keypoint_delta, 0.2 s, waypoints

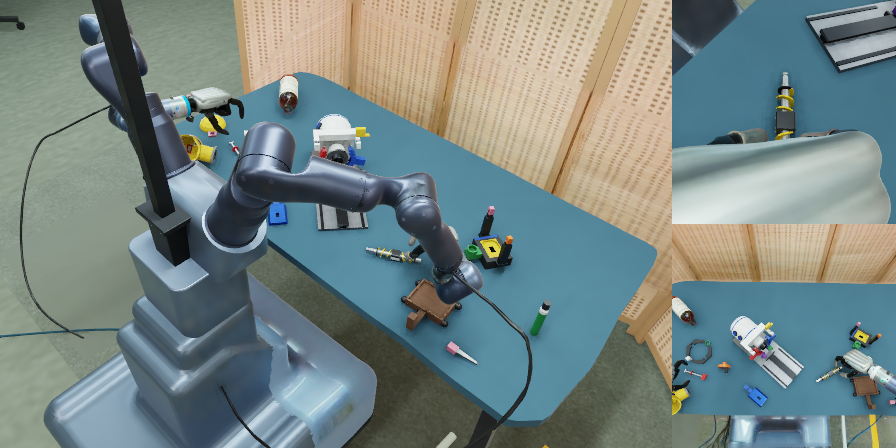R 195 945 906, -67 71 23, 27 -6 96, 30, tips -11 91 120, -27 116 148, -30 77 98, -43 78 81, -58 81 72. L -282 866 1321, 58 82 -5, 57 -35 75, 59, tips -2 83 129, 14 129 150, 17 78 90, 32 83 76, 51 85 69. Camera 994, 1 69 72, 100 -1 0

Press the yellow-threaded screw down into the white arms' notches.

R496506502499500494502499505t500500500i500499500r500500500 L500500500503498503498502497t500500500i500499500
